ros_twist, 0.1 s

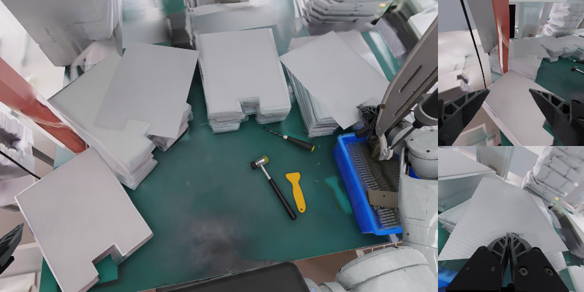R 416 -517 116, 84 -4 -54, 17 -93 32, 0. L 256 415 253, 75 -29 -59, -37 -93 -2, 79. Camera 97 0 790, 40 -9 -91, -21 -98 0

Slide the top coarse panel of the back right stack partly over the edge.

right_twist: {linear: {x: 0.002, y: 0.068, z: -0.001}, angular: {x: 0.72, y: 0.06, z: -0.10}}
right_gripper: {position: 0.000}
left_twist: {linear: {x: 0.000, y: 0.000, z: 0.000}, angular: {x: 0.00, y: 0.00, z: 0.00}}
left_gripper: {position: 0.079}
